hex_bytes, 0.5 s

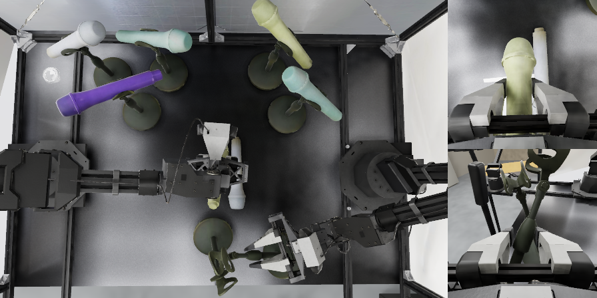R 73 735 -196, -93 17 -32, -32 6 95, 32. L -5 814 29, 5 97 22, 100 -4 -6, 34. Camera 927, 1 100 8, 100 -1 0

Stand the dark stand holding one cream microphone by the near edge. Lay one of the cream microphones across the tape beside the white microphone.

6AE6219118F97F57D0FFF7367C09D7840811787FFF
